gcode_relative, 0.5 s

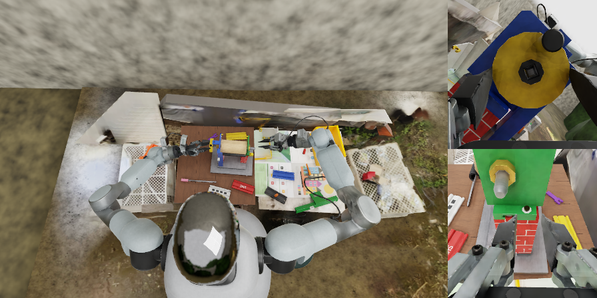R 475 -205 236, 7 86 -50, 100 -7 2, 23. L 461 52 243, 14 -97 19, -72 3 70, 70. Camera 63 -34 1337, 33 1 -94, 3 -100 0

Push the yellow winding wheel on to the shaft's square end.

T1 G91 G1 X0.0 Y0.0 Z0.0 A0.0 B0.0 C0.0 S23.6
T2 G91 G1 X-0.8 Y-6.0 Z0.0 A0.0 B0.0 C0.0 S56.6
